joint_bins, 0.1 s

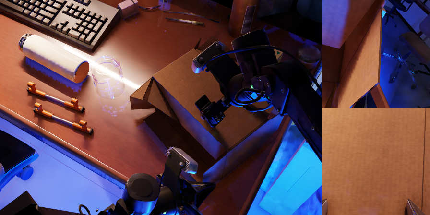R joints 22 113 106 -51 -10 -20, 455 -87 157, 39 38 -84, 70 -71 1, 80. L joints -47 107 39 51 17 -25, 285 -76 72, 41 -86 -30, -70 -51 50, 0. Camera -5 6 874, 52 3 -86, 2 -100 -2

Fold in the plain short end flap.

128 128 127 128 128 128 233 136 129 131 125 136 130 0
